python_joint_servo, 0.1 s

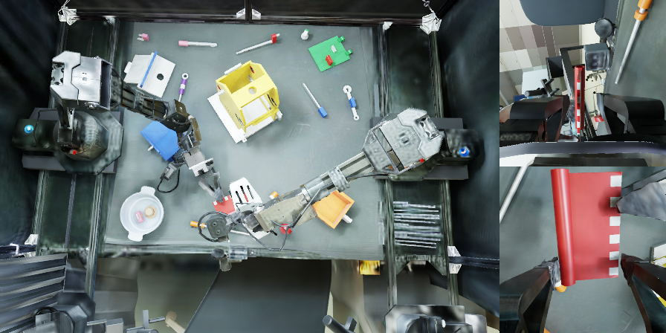R joints 29 27 -11 -21 68 10, -179 2 114, 22 25 -94, 86 41 31, 55. L joints 5 23 40 77 -69 70, -169 65 104, -88 -41 -23, 26 -1 -97, 28. Camera -267 -11 1064, 19 0 -98, 2 -100 1
right.servo_j([0.499, 0.465, -0.199, -0.364, 1.191, 0.169])
right.gripper.move(0.055)
left.servo_j([0.083, 0.404, 0.692, 1.344, -1.199, 1.224])
left.gripper.move(0.028)

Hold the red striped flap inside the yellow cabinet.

right.servo_j([0.506, 0.453, -0.192, -0.367, 1.191, 0.170])
right.gripper.move(0.014)
left.servo_j([0.058, 0.407, 0.681, 1.320, -1.188, 1.218])
